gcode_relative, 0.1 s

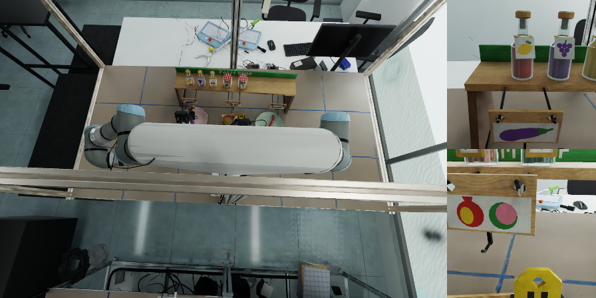R 459 -78 117, 90 7 -44, 8 -100 0, 44. L 447 321 247, 92 -3 -39, -3 -100 1, 62. Camera -233 23 1540, 29 2 -96, 4 -100 -1

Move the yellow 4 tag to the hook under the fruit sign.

T1 G91 G1 X-0.3 Y2.7 Z0.2 A0.1 B0.1 C0.1 S30.2
T2 G91 G1 X0.0 Y0.0 Z0.0 A0.0 B0.0 C0.0 S61.8
